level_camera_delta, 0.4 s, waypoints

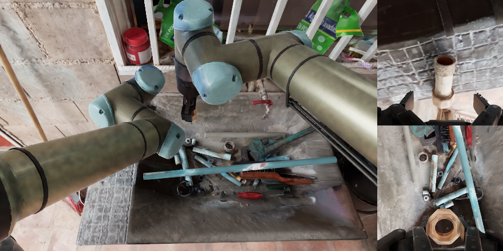R 13 558 395, 0 100 0, -17 0 -98, 46. L -245 689 439, -50 86 11, -23 0 -97, 87. Camera 892, 1 85 53, 100 -2 0

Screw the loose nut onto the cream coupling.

R500500500500500500459 L492527500499501497474
